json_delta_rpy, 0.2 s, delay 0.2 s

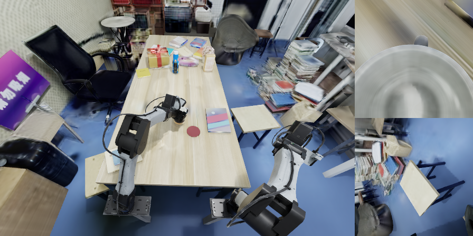R 234 -506 222, 41 -69 -59, -46 41 -79, 98. L 518 11 91, 58 -45 -68, -59 -80 3, 78. Camera -113 34 802, 64 -1 -77, 2 -100 3

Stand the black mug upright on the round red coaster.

{"left": {"position": {"x": 0.1, "y": 0.1, "z": 2.2}, "rotation": {"roll": -0.1, "pitch": -0.4, "yaw": 0.0}, "grip": 0.38}}
